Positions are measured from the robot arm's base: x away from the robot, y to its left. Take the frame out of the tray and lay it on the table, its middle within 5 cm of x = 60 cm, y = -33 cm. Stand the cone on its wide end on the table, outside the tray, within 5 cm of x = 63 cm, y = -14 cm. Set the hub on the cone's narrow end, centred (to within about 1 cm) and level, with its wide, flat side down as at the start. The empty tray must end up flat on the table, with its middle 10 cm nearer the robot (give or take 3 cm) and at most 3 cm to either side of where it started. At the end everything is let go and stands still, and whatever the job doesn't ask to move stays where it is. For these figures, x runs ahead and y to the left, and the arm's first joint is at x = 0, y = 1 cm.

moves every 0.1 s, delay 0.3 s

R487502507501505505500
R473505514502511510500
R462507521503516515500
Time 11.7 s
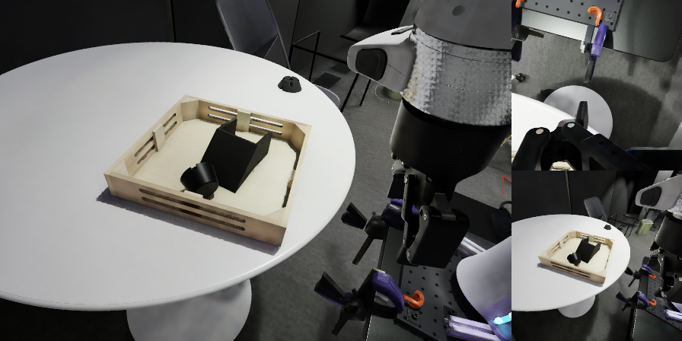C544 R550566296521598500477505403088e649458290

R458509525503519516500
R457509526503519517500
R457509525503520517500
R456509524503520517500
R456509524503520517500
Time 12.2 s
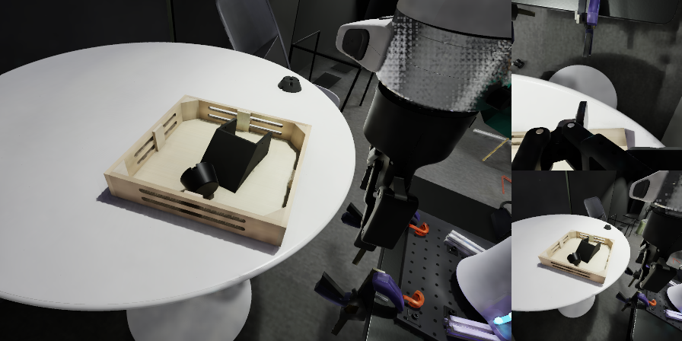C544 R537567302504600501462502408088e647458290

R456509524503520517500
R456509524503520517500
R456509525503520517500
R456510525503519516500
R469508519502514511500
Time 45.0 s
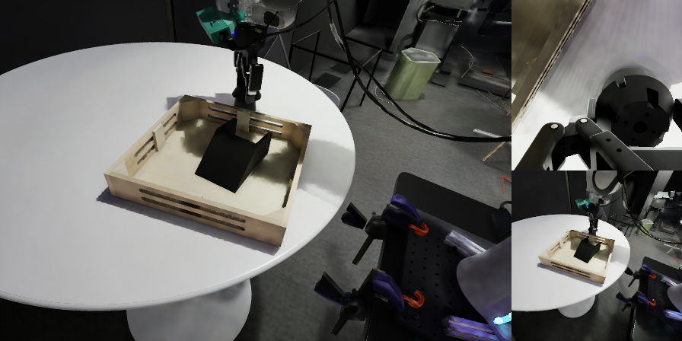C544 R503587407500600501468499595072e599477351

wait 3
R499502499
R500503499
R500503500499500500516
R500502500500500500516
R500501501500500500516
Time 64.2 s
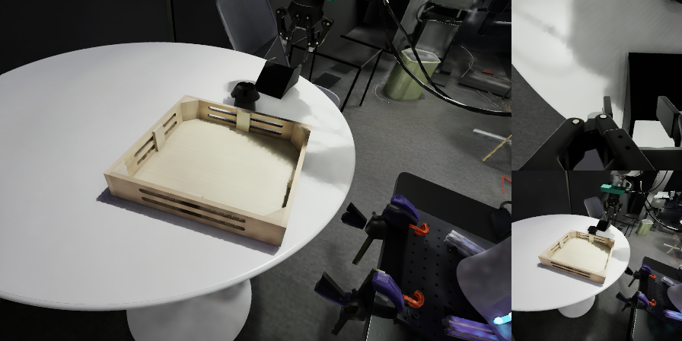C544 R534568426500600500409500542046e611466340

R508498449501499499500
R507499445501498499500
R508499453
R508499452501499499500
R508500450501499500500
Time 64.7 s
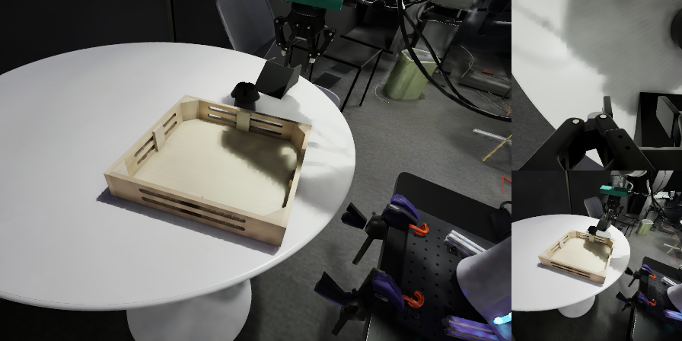C544 R532569411499600499408500540046e612461331

R507501446501498500500
R508501454
R508501453
R508501452501499499500
R507502448
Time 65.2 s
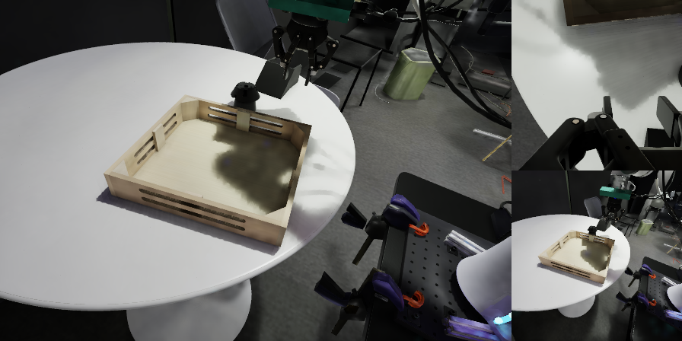C544 R530569393499600499407499536046e612458318

R508502457
R508502456502499499500
R508502454
R507503450501498499500e511499457
R508503458e511499464
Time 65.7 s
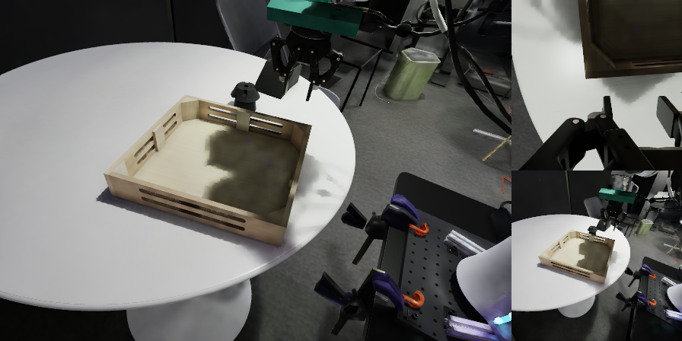C544 R529570378499600499406500533046e613456307

R508503458
R508503457502501500500
R507504454501501500500
R508503461
R509503465502502499500
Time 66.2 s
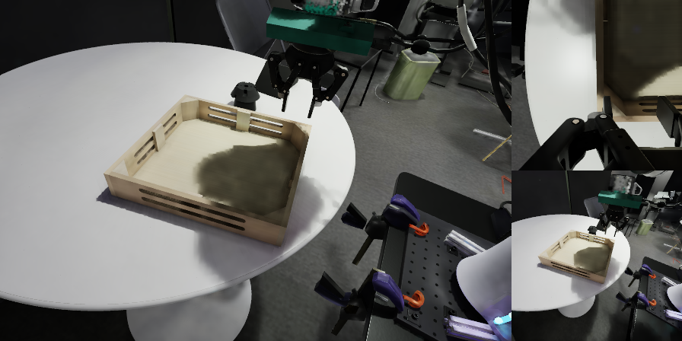C544 R527571362500600499404500528046e615456297

R509503469502503499500
R508504472502504499500
R508504475502504499500
R509504479501504499500
R509504483501504499500
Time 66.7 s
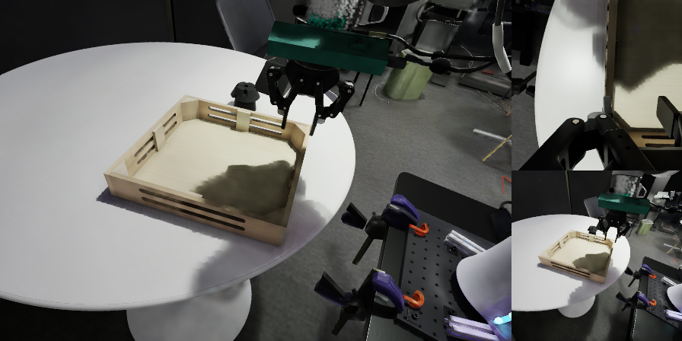C544 R526571349500600499403500524046e618456290

R509504485501505499500
R509504486501505499500
R508504486501505499500
R508504486501504499500
R508504488501504499500
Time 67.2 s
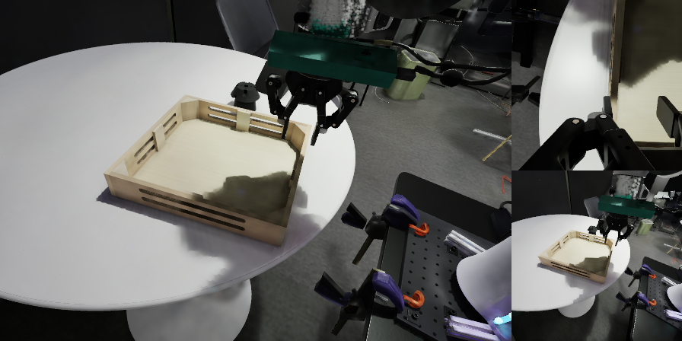C544 R526571344500600499403500523046e619457286

R509504491501505499500
R509503494501505499500
R509503495501505499500
R509503495501505499500
R509504495500505499500
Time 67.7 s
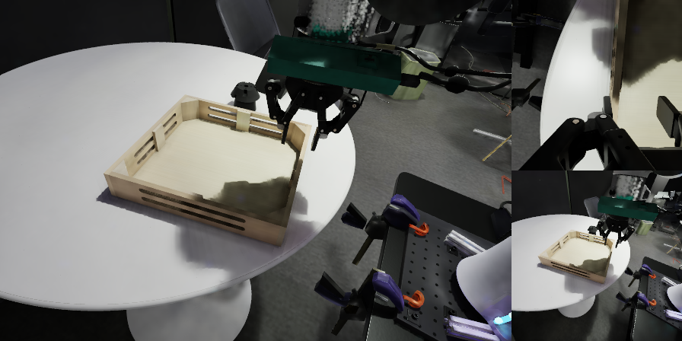C544 R526571341499600500403500523046e620457285

R509504495500505499500
R509504495500505499500
R509504496501505499500
R509504496501505499500
R508503497501504499500
R507502498501504499500
R506502498501504500500
R506502498501503500500
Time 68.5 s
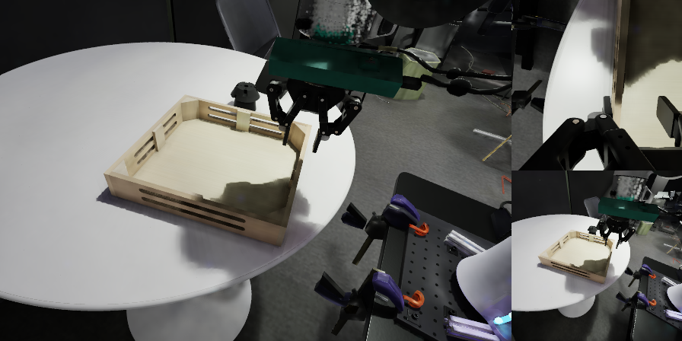C544 R527572341500600500403500524046e621457284

R506502498501503499500
R506502498501503499500
R505502498501503499500
R505502498500503499500
R505502499500503499500
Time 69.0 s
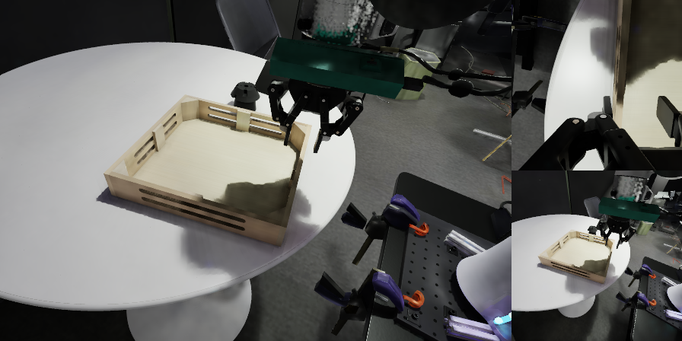C544 R527572341500600500403500525046e621457283

R505502499500503499500
R505502499500503499500
R505502499500503499500
R505502499500503499500
R505502499
R505501499
R504500500
R502499500
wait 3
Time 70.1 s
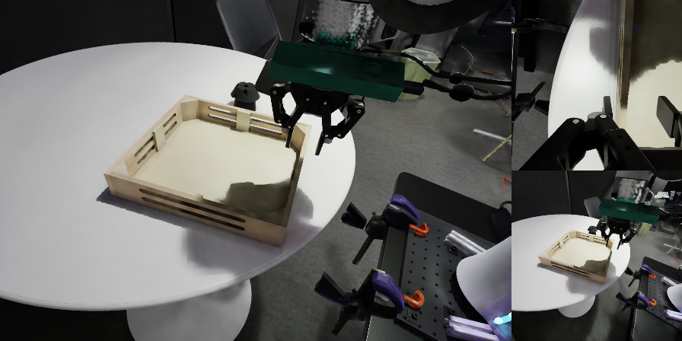C544 R528572340500600500404500527046e621457283

hold
R501512499
R501522499
R500524499
R498527500
R496526501
R495524502
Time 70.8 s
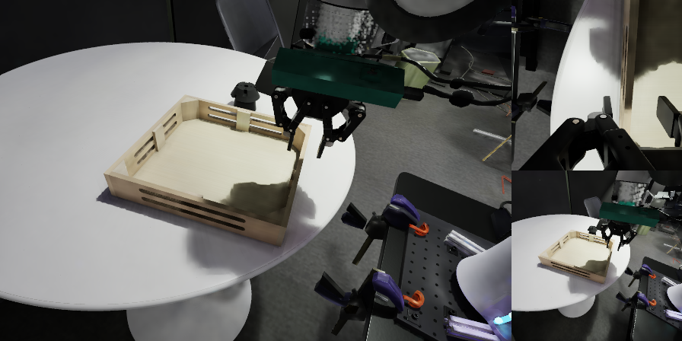C544 R529576340501600500404501527046e620457283

R494522502
R494519503
R495517503
R495515503
R495515503
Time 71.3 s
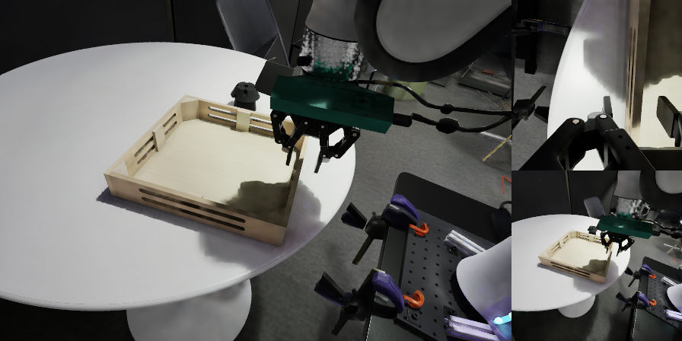C544 R530583339501600499404501528046e618457286

R495512503
R496511503
R496509502
R496508503501499501460
R496506502501499501460
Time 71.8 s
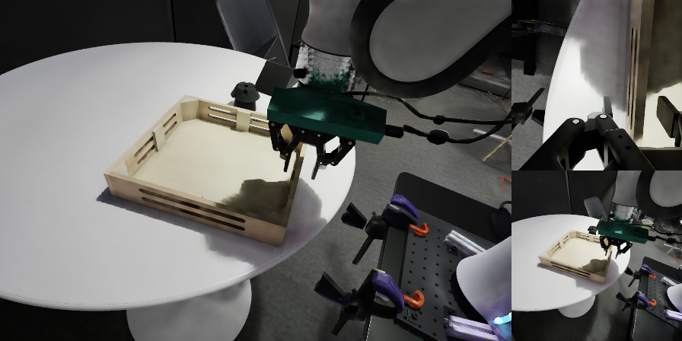C544 R529586339501600499404501528046e616456289

R496506503501499501460
R496505502501499500468
R496505502501499500479
R496505502501498500489
R496505502501498500490
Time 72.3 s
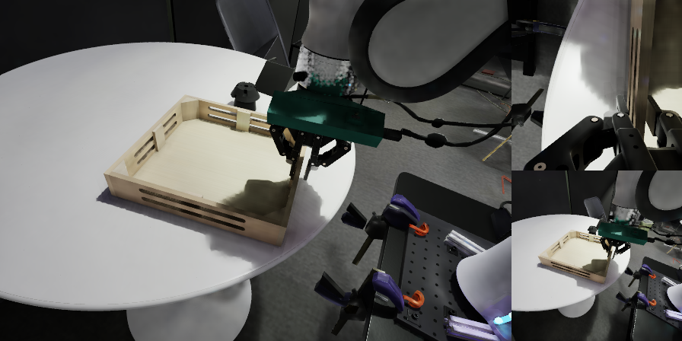C544 R529587340500600499404500529011e615456290

R496505502501498500490
R496505502501498500490
R496505502
R496505502
R496505501
R500500500500500500490
hold
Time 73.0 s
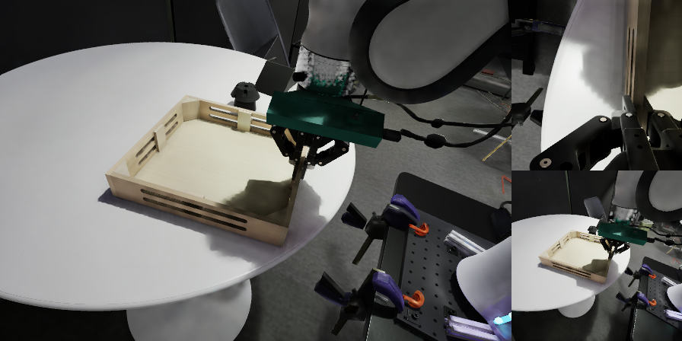C544 R529587340500600500404500528010e616456290

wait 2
R508496495
R517493491
R530493484
R540493479
R539493480
R538493481
R534493484
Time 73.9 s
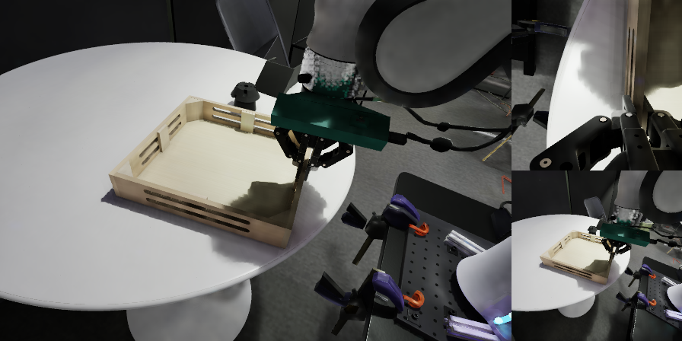C544 R532587338500600500405500530010e617457287

R531493485
R526493487499497501490
R522493488499497501490
R516493490498497501490
R513494491498497501490
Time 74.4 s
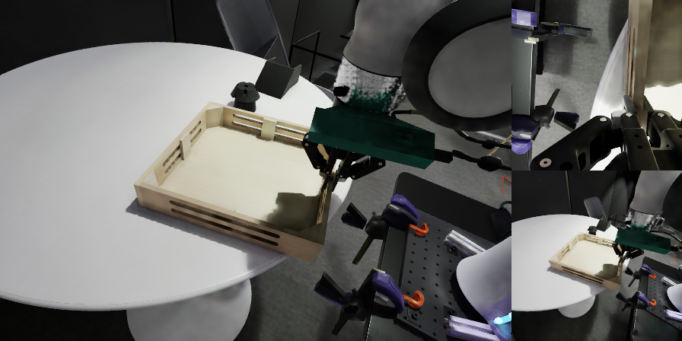C544 R544587333501600502405501530010e627459275

R511495491498497501490
R510496490498497501490
R511497490497497501490
R512498489497497501490
R511498490497497501490
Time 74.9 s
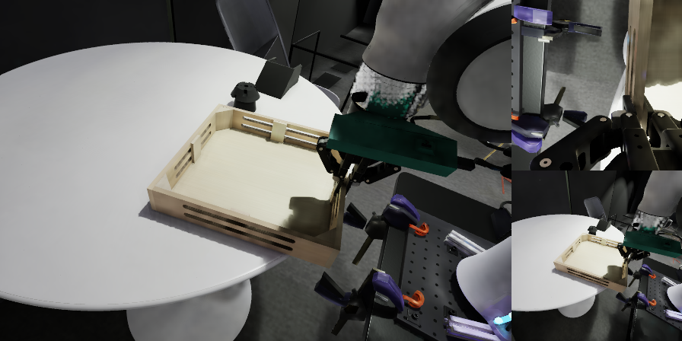C544 R548587332501600503405500530010e631461271

R509498491497497501490
R507498491497497501490
R506498492496497500490
R505498492496497500490
R505498492496497500490
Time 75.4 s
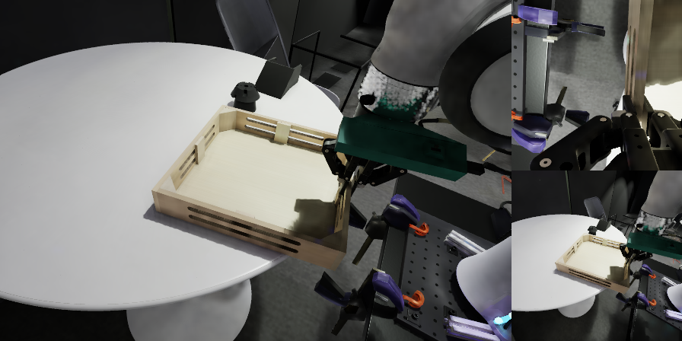C544 R550587331501600504405500530010e634462269

R505498492496497500490
R505498492496497500490
R505498492496497500490
R505498492496497500490
R504498493497498501490
R502498494
R500498497
R499498498
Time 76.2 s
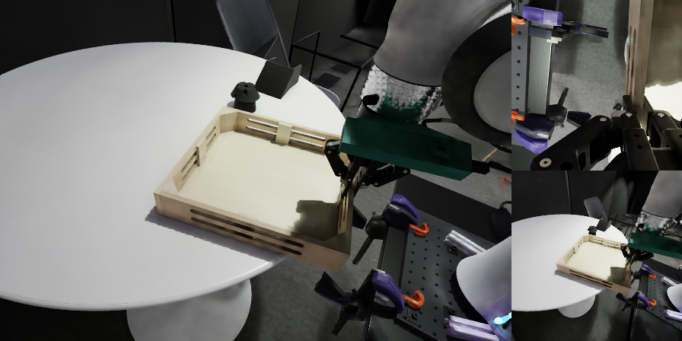C544 R551587330501600501404501529010e635462268

R498498499
R498498500
R498498500
R498498500
R498498500
R498498500
R498498500
R498498500
R498498500
R498498500
R498498500500500500536
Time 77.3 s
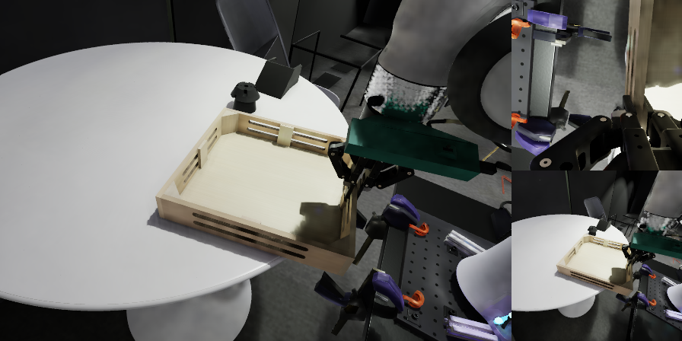C544 R551587329501600501404500528010e636463268

R498498500500500500536
R498498501500500500535
R499499500500500500524
R499500500500500499515
R499501500500500499505
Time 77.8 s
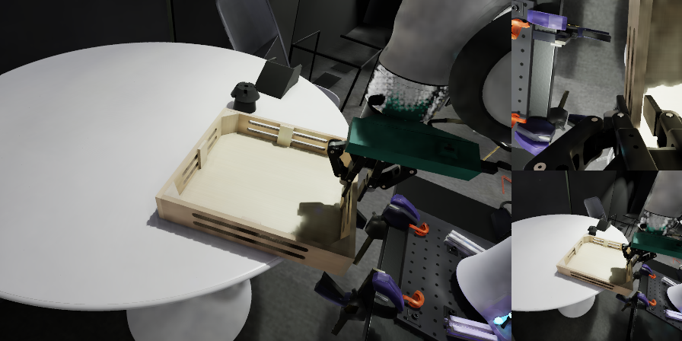C544 R551586329500600501404500528031e636463268

hold
hold
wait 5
R501479500500501499540
R503457499500501499540
R512438496501501500538
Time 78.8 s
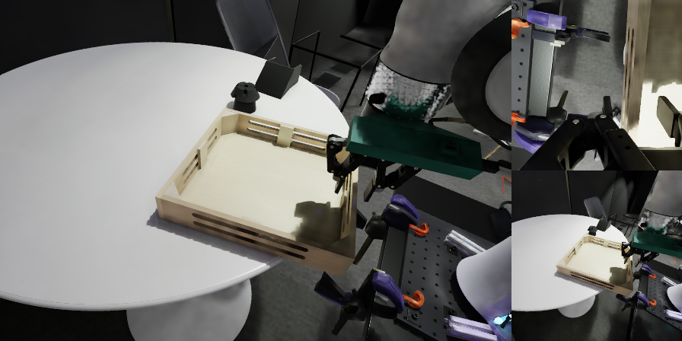C544 R551586329500600501404500528046e638464266

R522428494502501501528
R521446495503501502519
R517468497504500502509
R512487499504500501500
R509498502
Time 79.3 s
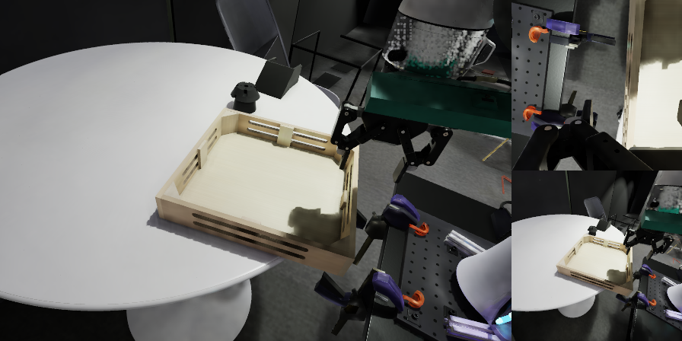C544 R554568326502600497404502528088e644468261

R507503503
R506504503
R506503503
R505503503
R505502503
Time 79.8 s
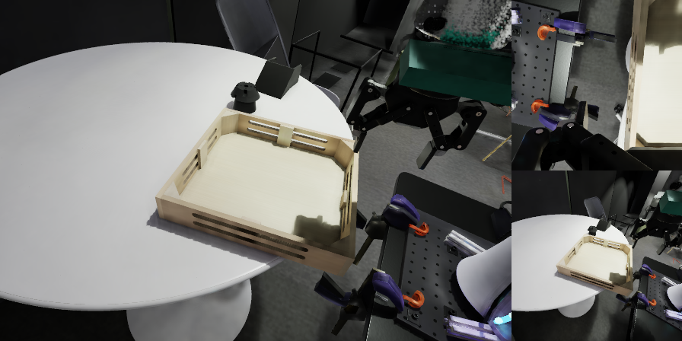C544 R555564325500600500404500528088e650473256

R505502503
R505502503
R505502503
R505502503
R504502502
R502501502
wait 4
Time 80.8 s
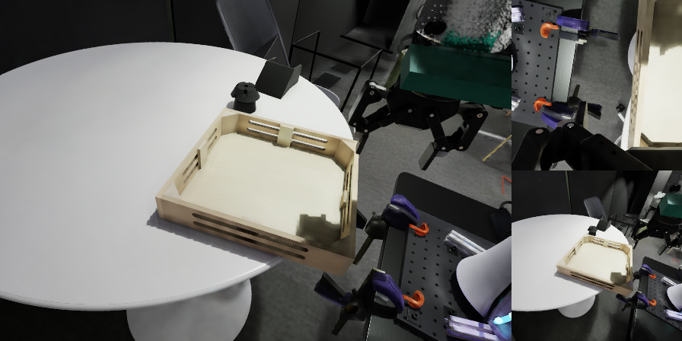C544 R557565326501600500404501528088e650473256

hold
hold
hold
hold
hold
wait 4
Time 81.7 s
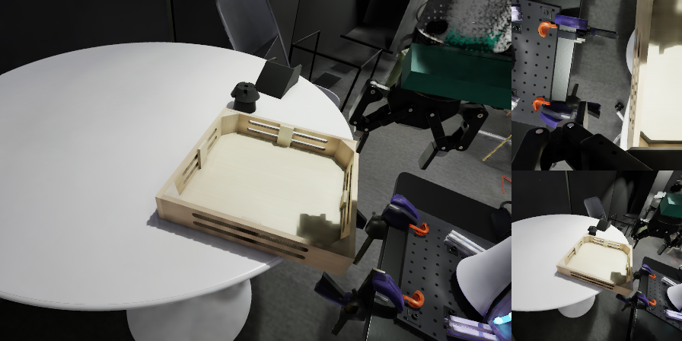C544 R556565326500600501404500528088e651474256

done
